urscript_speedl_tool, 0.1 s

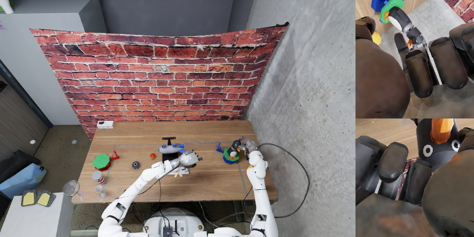R 424 1119 710, -36 90 26, -69 -6 -72, 50, tips -71 -134 230, -68 -201 231, -30 -140 134, -6 -137 140, 10 -146 127. L 121 1088 560, 33 84 43, 68 -53 51, 32, tips -60 150 218, -59 191 219, -28 154 120, -7 157 116, 12 162 110. Camera 1339, -1 76 65, 100 1 0

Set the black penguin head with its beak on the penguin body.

speedl(in_tool([0.016, -0.006, 0.021, -0.05, -0.03, -0.01]), a=5) # right
rq_move(247) # right
set_thumb([0.000, 0.000, 0.000]) # right
set_index([0.000, 0.000, 0.000]) # right
set_middle([0.000, 0.000, 0.000]) # right
set_ring([0.000, 0.000, 0.000]) # right
set_little([0.000, 0.000, 0.000]) # right
speedl(in_tool([0.000, 0.000, 0.000, 0.00, 0.00, 0.00]), a=5) # left
rq_move(164) # left
set_thumb([0.000, 0.000, 0.000]) # left
set_index([0.000, 0.000, 0.000]) # left
set_middle([0.000, 0.000, 0.000]) # left
set_ring([0.000, 0.000, 0.000]) # left
set_little([0.000, 0.000, 0.000]) # left
